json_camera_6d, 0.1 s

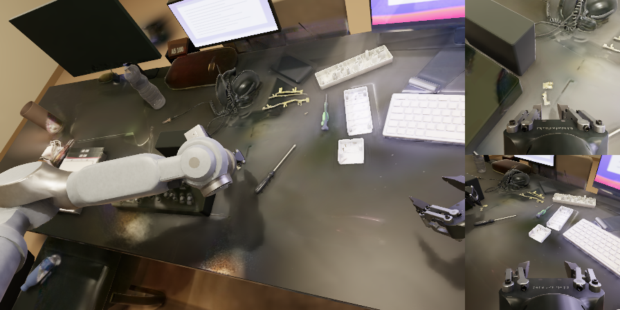R 331 58 508, -1 -20 98, 84 -54 -10, 61. L 9 28 848, 21 3 98, 83 -53 -16, 28. Camera 710, -41 -50 -76
{"right": {"position": [0.331, 0.058, 0.508], "rotation": [-0.549, -0.817, -0.178, 0.836, -0.540, -0.100], "gripper": 0.061}, "left": {"position": [0.009, 0.028, 0.848], "rotation": [-0.513, -0.846, 0.141, 0.831, -0.531, -0.163], "gripper": 0.028}}

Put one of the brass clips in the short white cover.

{"right": {"position": [0.331, 0.058, 0.508], "rotation": [-0.549, -0.817, -0.178, 0.836, -0.540, -0.099], "gripper": 0.061}, "left": {"position": [0.007, 0.027, 0.854], "rotation": [-0.538, -0.824, 0.176, 0.820, -0.560, -0.117], "gripper": 0.027}}
